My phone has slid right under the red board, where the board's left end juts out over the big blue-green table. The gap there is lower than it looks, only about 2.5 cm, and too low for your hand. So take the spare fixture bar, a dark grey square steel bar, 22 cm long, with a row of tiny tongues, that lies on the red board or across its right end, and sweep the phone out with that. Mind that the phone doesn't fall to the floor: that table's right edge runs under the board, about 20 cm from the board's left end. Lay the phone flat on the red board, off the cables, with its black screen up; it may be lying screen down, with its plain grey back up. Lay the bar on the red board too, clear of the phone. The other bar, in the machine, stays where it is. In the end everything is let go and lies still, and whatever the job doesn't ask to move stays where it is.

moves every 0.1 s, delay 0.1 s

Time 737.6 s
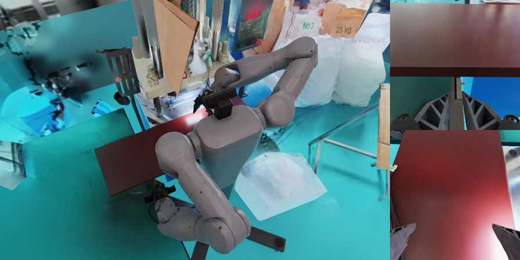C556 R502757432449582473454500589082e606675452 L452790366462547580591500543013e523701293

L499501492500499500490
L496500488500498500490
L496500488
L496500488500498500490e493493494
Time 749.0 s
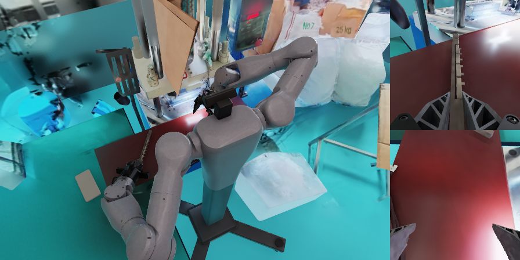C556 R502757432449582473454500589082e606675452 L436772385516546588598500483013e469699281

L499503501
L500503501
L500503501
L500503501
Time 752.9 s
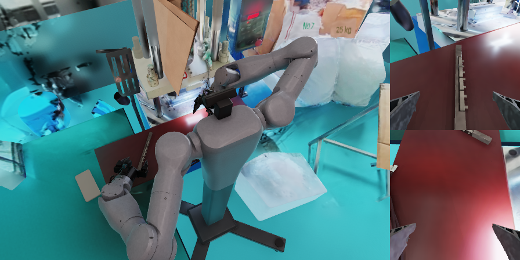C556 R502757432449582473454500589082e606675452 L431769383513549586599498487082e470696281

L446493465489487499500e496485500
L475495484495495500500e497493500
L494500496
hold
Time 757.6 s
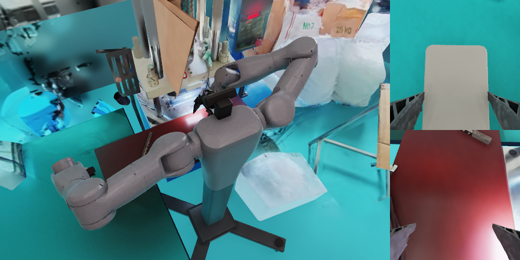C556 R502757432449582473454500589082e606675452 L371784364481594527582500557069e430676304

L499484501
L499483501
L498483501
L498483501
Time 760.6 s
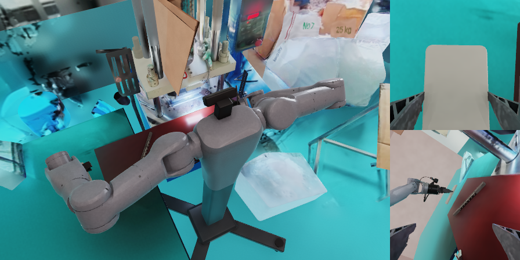C556 R512747429404508475495588547082e635700422 L371772365481594528582500557069e434673302

R497487508486512513500e502523481
R499493504491507508500e500514489
R499497502496503503500e500506496
hold
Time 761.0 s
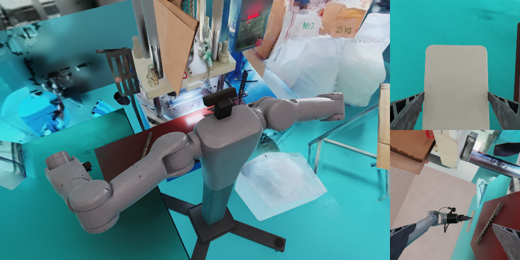C556 R511742432401489490486594531082e636709414 L371772365481594528582500557069e434673302

hold
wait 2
L513497516504503497490e500497501
L550488554514510489490e500491504
L599474589524517480490e499484508
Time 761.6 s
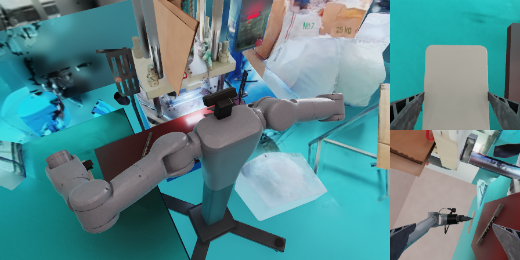C556 R511742432401488490486594531082e636710414 L376771371486593534584493553069e434672302

L636459598527522473490e499480511
L587474553514514483490e498488508
L586471538513514482490e498488509
L604458540516515477490e497486511
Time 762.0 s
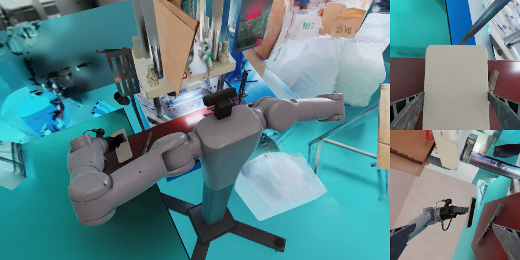C556 R510742432401488490486594531082e636710414 L421755405527573562584451522069e433666306

L589466527511513481490e498489509
L535488507503505493490e499495504
L507499500
hold
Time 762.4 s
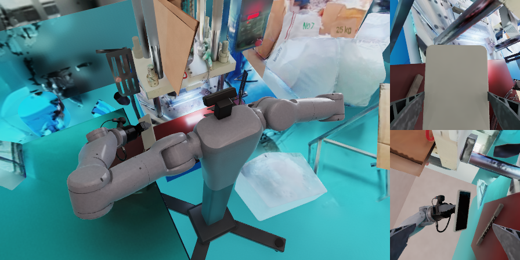C556 R510742432401488491486594531082e636710414 L444746412545561565577437507069e432663308

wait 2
L504501503501500498490e497503502
L513503510504501494490e490512505
L527504519507503489490e481524509
L540504526509504484490e474535515
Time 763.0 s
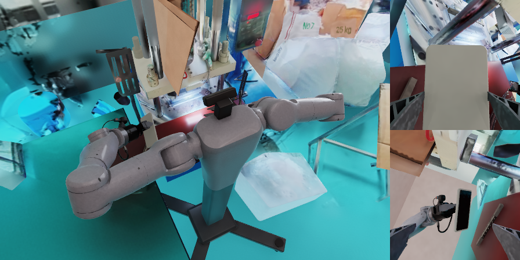C556 R510742432401488491486594531082e636710414 L447747415549556567574433503069e430667310

L550502531511505481490e471544520
L558500532512505478490e472552525
L563496531512505476490e476557529
L565492528511505476490e482558532
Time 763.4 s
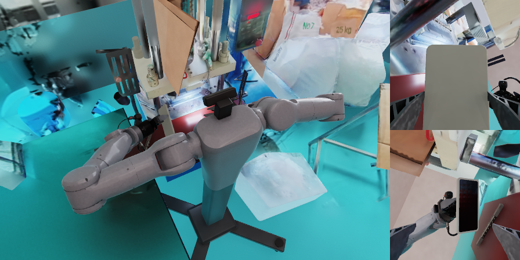C556 R510742432401488491486594531082e636710414 L468747427564529571553416487069e420684318

L563486525510504477490e488556533
L558484519509503479490e494551531
L549485513507503482490e500544526
L537488509504502486490e502534521
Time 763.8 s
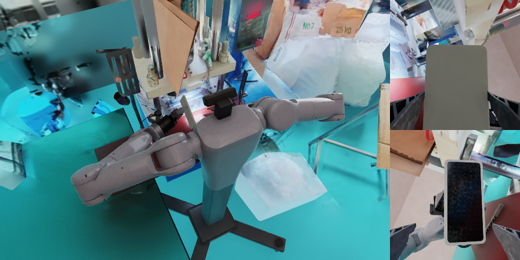C556 R510742432401488491486594531082e636710414 L491741437572498570525407472069e415705329

L523492505502501491490e502520513
L510498501501501496490e501509506
L503500500
hold
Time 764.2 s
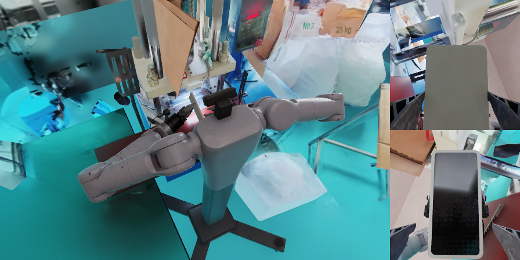C556 R510742432401488491486594531082e636710414 L499739438572489569515406469069e415713334

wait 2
R497500500
R494500500
R492499499
R493499499
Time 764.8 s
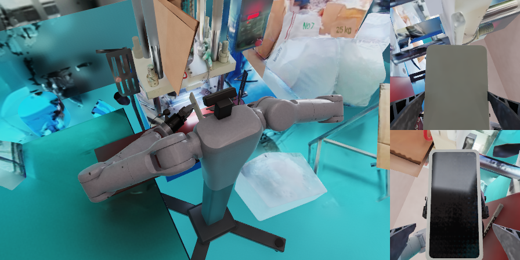C556 R509742432401489491486594531082e636712413 L499739438572488568514406469069e416713335

R494499499
R494499499
R496499500
R497499500
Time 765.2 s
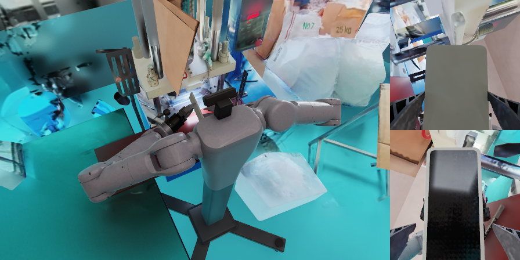C556 R507742432401488491486594531082e635715412 L499739438572488568514406469069e416713335

R496500499
R495500499
R496499499
R496499499
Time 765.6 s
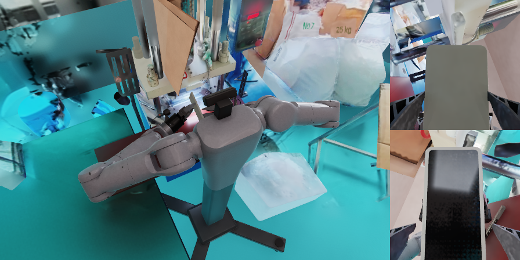C556 R505742432401488491486594531082e634718411 L499739438572488568514406469069e416713335

R497500499
R497499499
R496500499
R495500498
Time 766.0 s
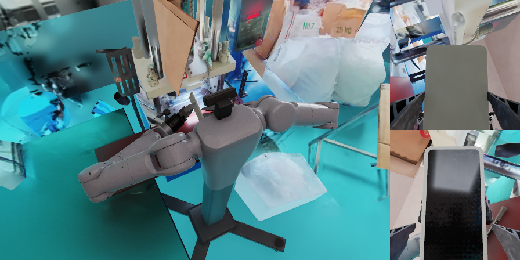C556 R504741432401488491486594531082e634719411 L499739438572488568514406469069e416713335

R495499499
R496499499
R498499499
hold
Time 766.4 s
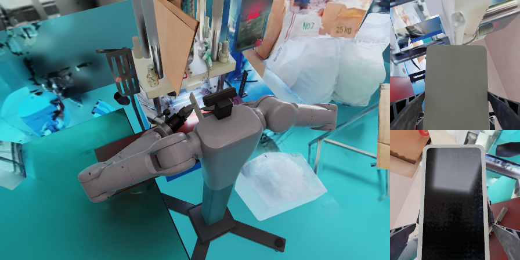C556 R502741432401488491486594531082e633721410 L499739438572488568514406469069e416713335

hold
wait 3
R500501500501499500474
R500500500500499500474
R500500501500500500486
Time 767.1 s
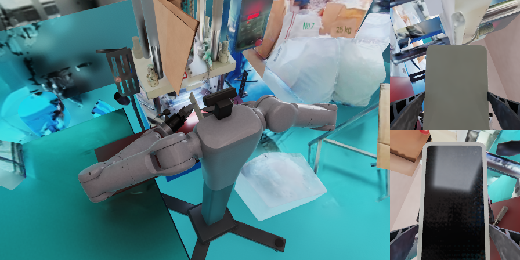C556 R502741431401489490486594531070e633722410 L499739438572488568514406469069e416713335

R500500501500500500488
R500500501500500500488
R500500500500500500488
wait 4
L500500500500500500514
L500500500500500500514
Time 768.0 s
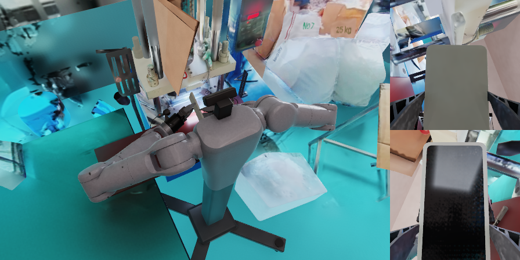C556 R502741431401489490486594531069e633722410 L499739438572488568514406469072e416713335

L500500500499500500510
hold
hold
hold
